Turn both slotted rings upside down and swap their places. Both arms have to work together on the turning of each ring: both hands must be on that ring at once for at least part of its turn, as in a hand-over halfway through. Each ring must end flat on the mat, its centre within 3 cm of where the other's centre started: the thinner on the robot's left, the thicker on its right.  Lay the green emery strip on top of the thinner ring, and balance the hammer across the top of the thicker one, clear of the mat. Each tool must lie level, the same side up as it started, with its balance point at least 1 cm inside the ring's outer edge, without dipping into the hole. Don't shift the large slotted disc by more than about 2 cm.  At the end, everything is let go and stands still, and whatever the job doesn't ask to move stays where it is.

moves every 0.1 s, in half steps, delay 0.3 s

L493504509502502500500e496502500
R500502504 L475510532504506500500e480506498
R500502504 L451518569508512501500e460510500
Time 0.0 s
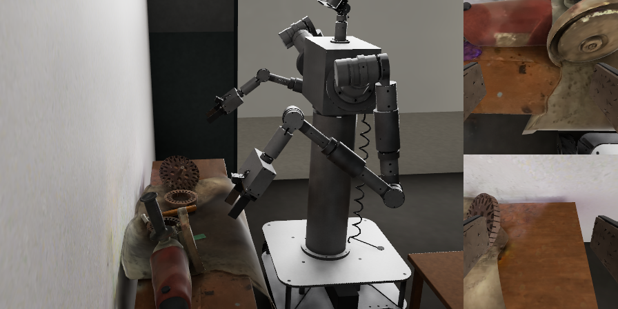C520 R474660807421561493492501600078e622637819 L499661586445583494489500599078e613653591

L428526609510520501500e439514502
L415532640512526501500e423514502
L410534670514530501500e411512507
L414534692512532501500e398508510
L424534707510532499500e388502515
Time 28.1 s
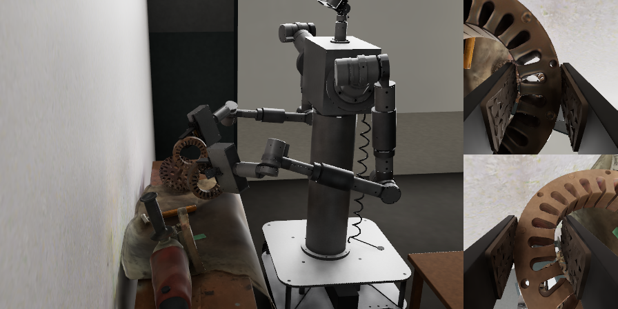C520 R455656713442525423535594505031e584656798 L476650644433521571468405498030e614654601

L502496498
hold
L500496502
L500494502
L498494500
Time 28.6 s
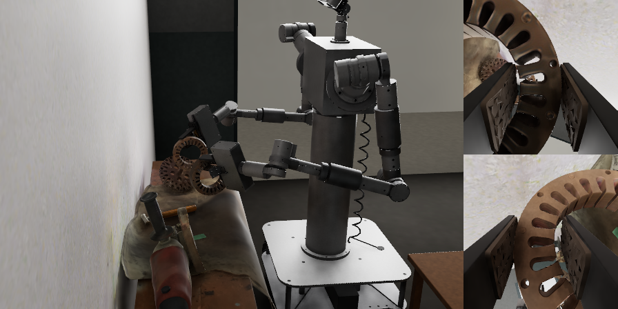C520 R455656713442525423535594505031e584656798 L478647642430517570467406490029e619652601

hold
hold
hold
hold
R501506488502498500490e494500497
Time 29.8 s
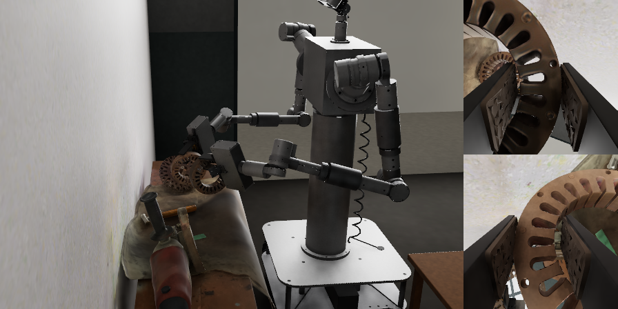C520 R456670690453536419513593534031e570656794 L477646642430516570467406489029e619652601

R513598395562446561490e402480460
R498592421562448563490e406472458
R481580448558450560490e414468459
R467566468553456556490e425466462
R461548484545464549490e439468468
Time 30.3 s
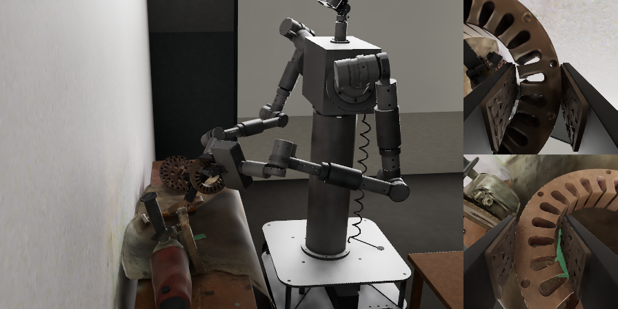C520 R462695661466559426454558567030e548653785 L477646642430516570467406489030e619652601

R462530494536472538490e456474475
R474514499522482522490e474484483
R488502501507492509490e490494495
R498500500
hold
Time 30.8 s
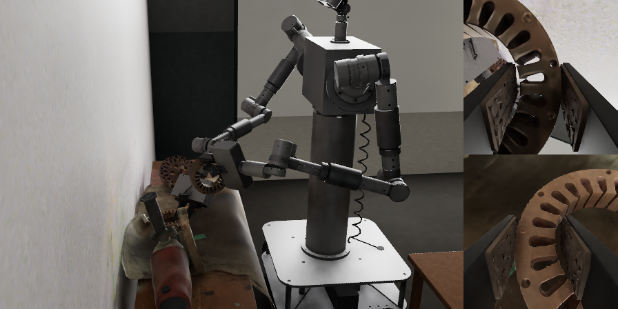C520 R454710656461571442419504558031e532646777 L477646642430516570467406489030e619652601

hold
hold
R498508502
R498516502
R500516500
R500514498
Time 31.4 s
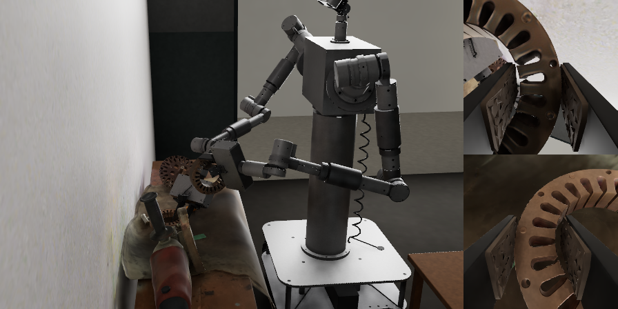C520 R453710655461571442418501557031e531646776 L477646642430516570467406489030e619652601

R500512500
R500510500
R500510500
R500510500
R500508500
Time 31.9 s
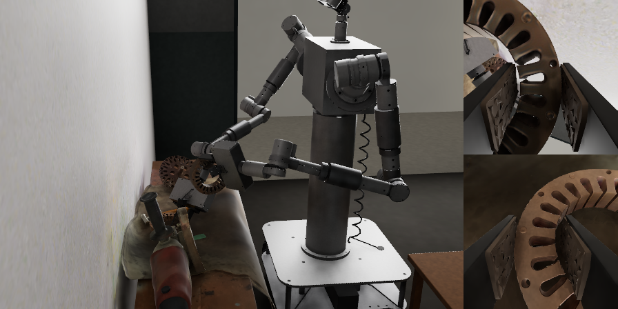C520 R453715656461572442418501557031e531645776 L477646642430516570467406489030e619652601

R500508500
R498506500
R498506500
R500506500
R500506500
